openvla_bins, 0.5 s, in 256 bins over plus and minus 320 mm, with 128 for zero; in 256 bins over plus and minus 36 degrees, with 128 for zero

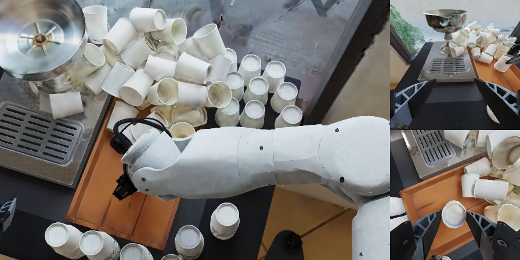R -115 88 1002, -26 12 96, 67 -70 27, 44. L -387 122 926, 28 -50 82, 94 31 -14, 80. Camera 1061, 0 -36 -93

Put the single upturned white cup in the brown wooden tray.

128 132 137 128 128 128 136 128 128 128 128 128 128 255
